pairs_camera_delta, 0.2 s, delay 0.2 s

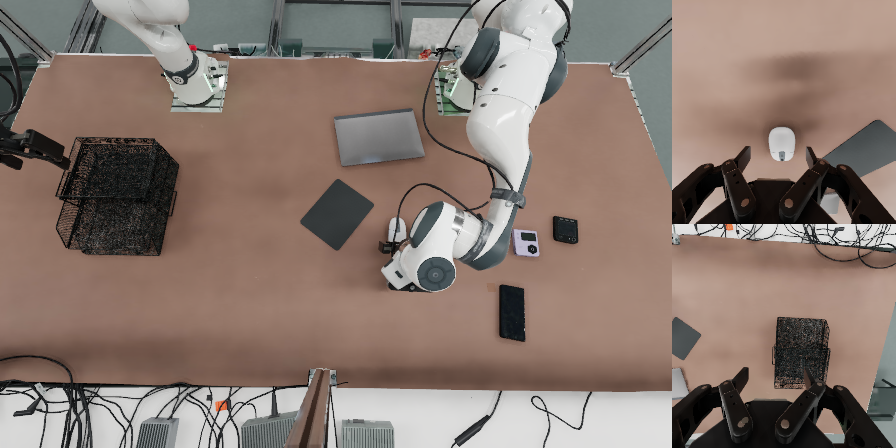R -575 -115 579, -3 27 96, -100 1 -3, 88. L 201 63 894, 3 -8 100, -100 -8 3, 87. Camera 931, 0 -32 -95

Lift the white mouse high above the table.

L: position x=-2 y=-6 z=+50 rotation rx=+0.0 ry=-0.2 rz=-0.5
